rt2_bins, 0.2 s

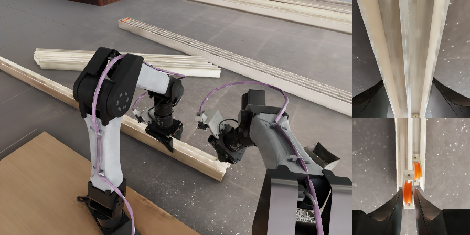R 340 142 112, -8 57 -82, 94 31 12, 13. L 296 318 43, -1 -1 -100, 96 29 -1, 41. Camera -39 -89 662, 48 56 -68, 76 -65 0

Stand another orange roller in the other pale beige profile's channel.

0 126 131 118 128 127 129 255 128 128 128 128 128 128 255
